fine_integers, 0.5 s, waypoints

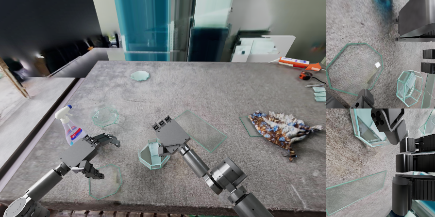R 486 -3 141, 42 6 -91, -90 -13 -42, 0, tips -61 -86 116, -59 -93 117, -31 -93 95, -6 -90 65. L 393 261 102, -6 -35 -94, 99 -15 -1, 123, tips -62 49 146, -92 187 127, -70 213 122, -11 105 32. Base. Camera 58 1 730, 73 0 -69, 0 -100 -1
48605,-328,14054,-21043,18235,-4107,0,-6115,-8612,11614,-5945,-9332,11742,-3147,-9319,9481,-556,-9037,6466,39261,26100,10184,21870,18823,-4079,12312,-6182,4948,14614,-9195,18744,12735,-7012,21335,12200,-1117,10483,3199,0,0,0

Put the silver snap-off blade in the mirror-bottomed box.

49457,1447,14288,-21298,17968,-3969,0,-6098,-8596,11631,-5953,-9353,11764,-3146,-9309,9463,-566,-9012,6381,39271,26103,10182,21869,18834,-4055,12376,-6203,5004,14604,-9198,18749,12735,-7004,21323,12206,-1109,10482,3225,-2,-4,6
